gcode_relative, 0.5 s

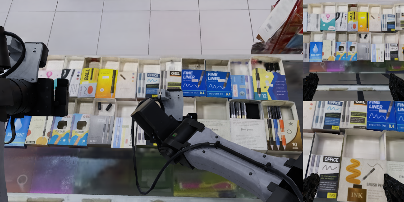R 323 20 102, 63 1 -77, 3 -100 1, 85. L 271 273 327, 49 1 -87, -1 -100 -2, 94. Camera -16 19 846, 47 6 -88, 3 -100 -5

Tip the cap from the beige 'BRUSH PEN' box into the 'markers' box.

T1 G91 G1 X1.5 Y8.0 Z-8.6 A-0.2 B-0.7 C-0.1 S84.0
